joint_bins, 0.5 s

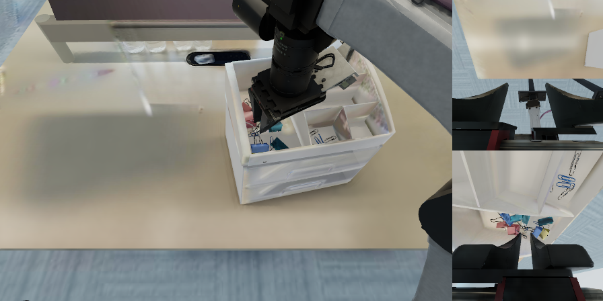R joints 34 119 125 -93 8 101, 331 -76 192, 13 -9 -99, -92 -39 -8, 21. L joints 11 85 111 -88 6 10, 269 352 312, 47 -1 -88, -1 -100 1, 87. Camera 53 -4 550, 52 -1 -85, -1 -100 0

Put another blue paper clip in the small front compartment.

128 141 128 127 128 128 0 128 128 128 128 128 128 255
